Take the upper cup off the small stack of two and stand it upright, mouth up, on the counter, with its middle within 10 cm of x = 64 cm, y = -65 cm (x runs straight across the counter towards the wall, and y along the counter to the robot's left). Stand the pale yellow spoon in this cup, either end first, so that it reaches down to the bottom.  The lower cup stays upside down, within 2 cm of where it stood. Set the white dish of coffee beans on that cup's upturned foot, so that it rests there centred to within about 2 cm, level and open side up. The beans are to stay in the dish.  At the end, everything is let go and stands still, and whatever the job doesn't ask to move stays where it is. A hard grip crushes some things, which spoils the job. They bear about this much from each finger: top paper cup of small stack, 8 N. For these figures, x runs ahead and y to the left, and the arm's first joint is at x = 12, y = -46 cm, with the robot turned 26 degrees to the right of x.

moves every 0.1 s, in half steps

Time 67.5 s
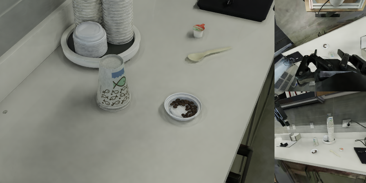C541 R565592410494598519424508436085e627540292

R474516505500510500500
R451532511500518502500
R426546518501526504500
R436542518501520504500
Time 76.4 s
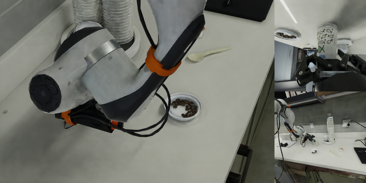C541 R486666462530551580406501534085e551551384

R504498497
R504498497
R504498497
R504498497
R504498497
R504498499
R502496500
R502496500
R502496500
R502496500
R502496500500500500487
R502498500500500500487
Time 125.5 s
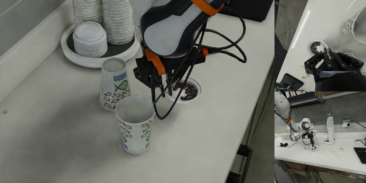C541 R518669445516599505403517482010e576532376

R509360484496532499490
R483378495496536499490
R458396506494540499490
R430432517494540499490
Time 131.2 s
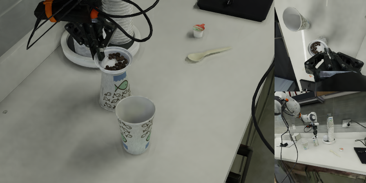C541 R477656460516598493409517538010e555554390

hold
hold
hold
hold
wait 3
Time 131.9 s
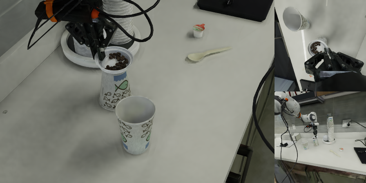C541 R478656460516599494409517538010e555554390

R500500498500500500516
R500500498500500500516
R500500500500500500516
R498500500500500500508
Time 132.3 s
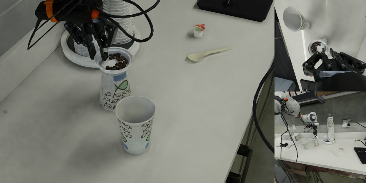C541 R478656460516599494409517538026e555554390

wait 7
R500488500
R502476500
R502450500
R502428498
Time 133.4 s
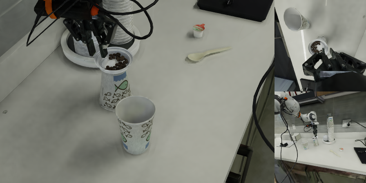C541 R477653461515599495409516539026e556552389

R526418508496504501506
R548416520492508501506
R573442533491514504500
R589470543491514506500
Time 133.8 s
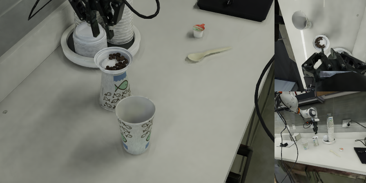C541 R482642464512599493411514544032e560548388

R596494546489516506500
R574506525491508504500
R569510524492508503500
R567508524495510505500
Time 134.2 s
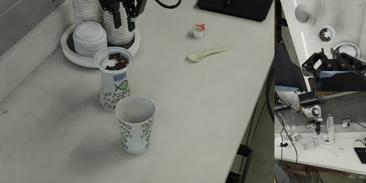C541 R494642471509599488415514551032e565547390

R575506533495512507500
R560504526497508507500
R564506529497508507500
R569508530497510509500
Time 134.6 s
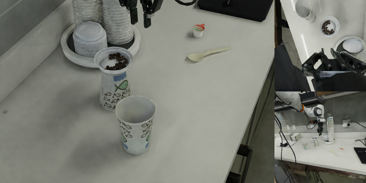C541 R504643476505599486419512557032e570545391

R575510535496512509500
R560508528497508507500
R562514529497508507500
R563518531497510509500
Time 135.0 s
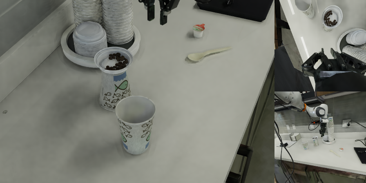C541 R514644481500599483423511563032e574545392

R571524534498512511500
R556520526497508509500
R558526528497510509500
R558532530497510509500
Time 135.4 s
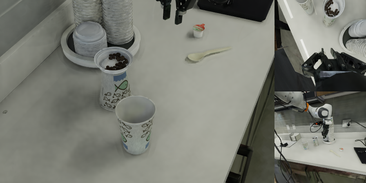C541 R524647486495598482428509569032e578545393

R564540537498514511500
R548534530497508509500
R551542533497510509500
R549550536500510510500
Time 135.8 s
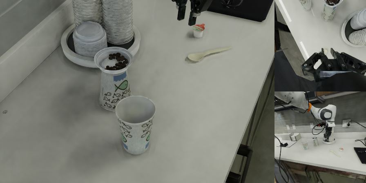C541 R533651490490598482433507574032e581546395

R556558541500512512500
R542550531499508508500
R547552534497508509500
R547554536498510511500
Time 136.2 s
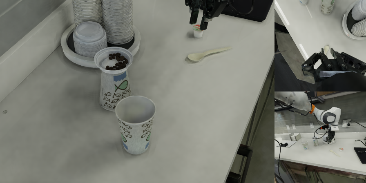C541 R541657494485597482439505579032e585548398

R553558543500512512500
R541548537500508510500
R544550541500508510500
R545552545500510510500
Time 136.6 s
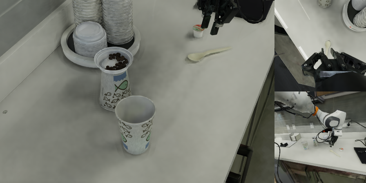C541 R550663498479596483445503584032e588551401

R548554550500512510500
R539548546499508508500
R534546543499506508500
R528540540501506508500
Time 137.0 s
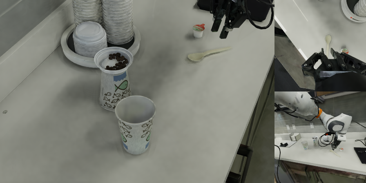C541 R557668502475595483451502587032e592555404

R523536538501504508500
R521534535501502508500
R516530532501502506500
R512528530
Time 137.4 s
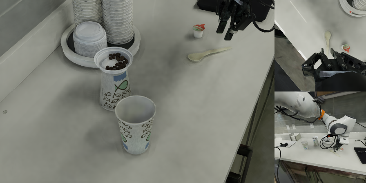C541 R561671504472595484455501589032e594558405

R509526527501500504500
R509524527
R509524525501500506500
R511524525
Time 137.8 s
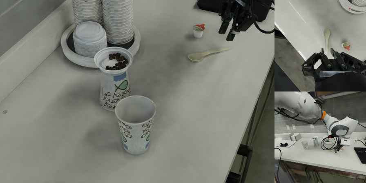C541 R563673506471594485457501590032e595559407

R508522521
R504518520
R497516517
R495512515
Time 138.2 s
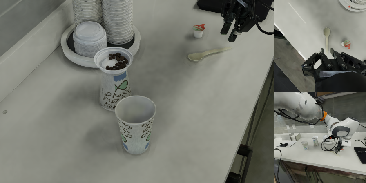C541 R564674507470594485458501591032e595560407

R495512515
R494512513
R494512511
R495510507
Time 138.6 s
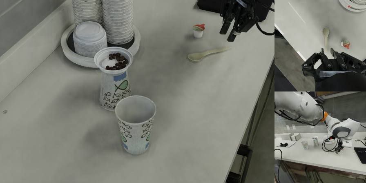C541 R564675508469594486456499590032e595562408

R496506503
hold
R500496498
R501494496
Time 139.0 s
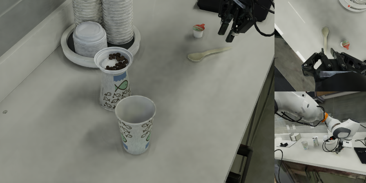C541 R563676509469594486456499590032e595563409

R503496493
R503496493
R503498493
R503498495
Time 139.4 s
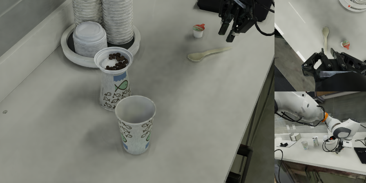C541 R564676509469594485455500590032e595563409

R501496496
R502496498
R500496498
R500496498
R500496498
R502496498
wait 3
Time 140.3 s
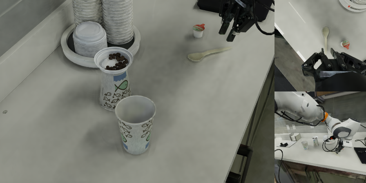C541 R564675509469594485455500590032e595563409

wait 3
R498520498500500500507
R496536501500500500507
R496540503500500500505
R496546509
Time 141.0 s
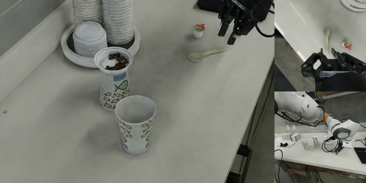C541 R564678507469594484455501589039e595564409

R494546513
R495544519
R494542523506498501500
R495538527506498501500
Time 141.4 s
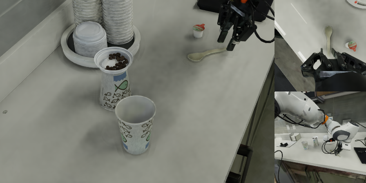C541 R563682506470594482455503589039e595566410

R495538529508500501500
R496536531508500501500
R497536531508500501500
R497530529506500501500
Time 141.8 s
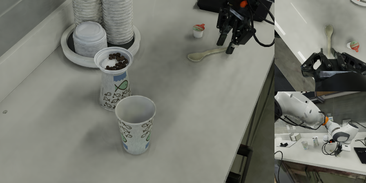C541 R563684506470594482455502589039e594567410

R497526529506500501500
R497522529506500501500
R495518529508500501500
R497516527506500501500
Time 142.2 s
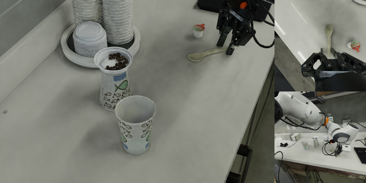C541 R563685506470594482455502589039e594568411

R497516527506500501500
R496516523
R497514517
R498508511
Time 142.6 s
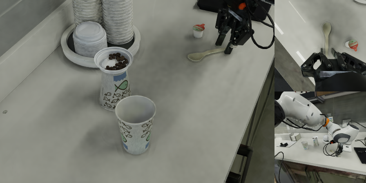C541 R563686509469594484455500589039e594570412

R499506504
R500506500
R501506496
R501506496
R501506496
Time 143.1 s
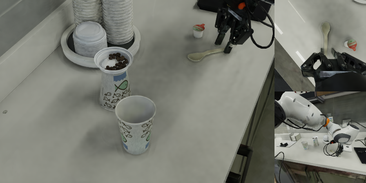C541 R563687510469594485455499589039e594571412

R501506496500500500461
R501506496500500500461
R501508494500500498464
R501508494500500498472
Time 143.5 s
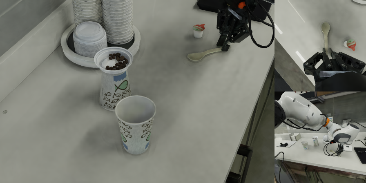C541 R563686511469594485455499589015e594571412

R501510492500500498481
R501510492498500498489
R503510491498500498490
R503510491498500498490
R503510491
R503510491
R503510491
R503510491
R502486487
R501462484500500498490
R482426457508490488490
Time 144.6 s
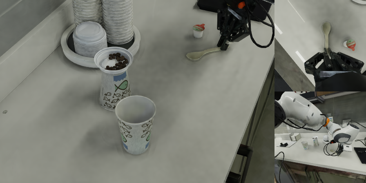C541 R562686511469594486454499589011e593569411

R465390431514482479490
R450360405521476470490
R467378408515480471490
R475376395517482469490
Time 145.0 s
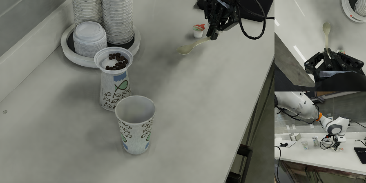C541 R552672506479597492445495583011e587556403

R484378387518482466490
R483374381524480463490
R492400398517486470490
R485394393519484472490
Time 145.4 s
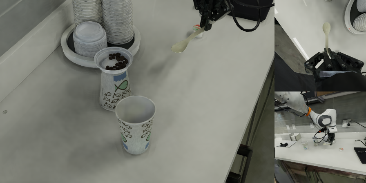C541 R545657495492600500436495577011e582541390

R485388393521482470490
R477382384526478465490
R465376374532476464490
R479406396526482473490
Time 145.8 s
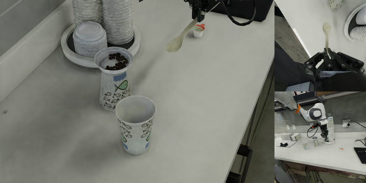C541 R537643484506599511427497568011e580531376

R486424403524486477490
R496440411523486480490
R493446414525484479490
R497458429520488484490
